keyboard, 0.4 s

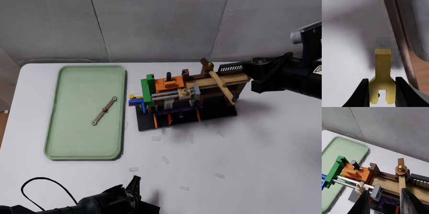R 197 464 308, -57 56 61, 81 26 52, 27. L -85 829 44, 6 100 3, -30 4 -95, 23. Camera 864, 0 91 41, 100 0 0

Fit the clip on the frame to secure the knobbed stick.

R> a56 f7 s39 i9 q20 l10 x1 L> d39 r56 w22 i10 q5 l21 x23
